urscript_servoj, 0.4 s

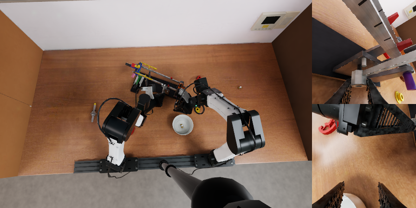R joints 10 100 53 -32 -47 -42, 286 -71 92, 0 75 -67, 84 -36 -41, 39. L joints -27 119 36 61 19 -42, 380 -4 57, 63 -68 -36, -29 -64 71, 16. Camera 29 56 949, 31 -2 -95, -5 -100 0
servoj([0.1730, 1.7406, 0.9297, -0.5631, -0.8275, -0.7288]) # right
rq_move(140) # right
servoj([-0.4657, 2.0820, 0.6266, 1.0626, 0.3322, -0.7312]) # left
rq_move(207) # left

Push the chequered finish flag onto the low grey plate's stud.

rq_move(138) # right
servoj([-0.4635, 2.1017, 0.6728, 1.0365, 0.3362, -0.7382]) # left
rq_move(255) # left
